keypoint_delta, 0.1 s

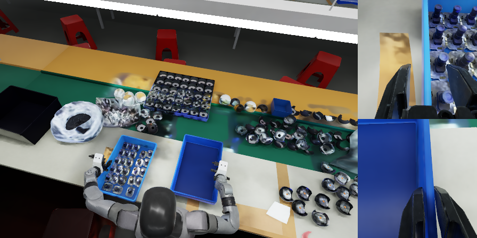R 278 1042 446, 18 64 75, 97 0 -24, 11. L -400 1043 491, 22 56 80, 97 -2 -25, 38. Camera 1120, 3 79 62, 100 -3 0

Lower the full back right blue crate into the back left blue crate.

R500500500511500497489500503 L499505498503501497495501500
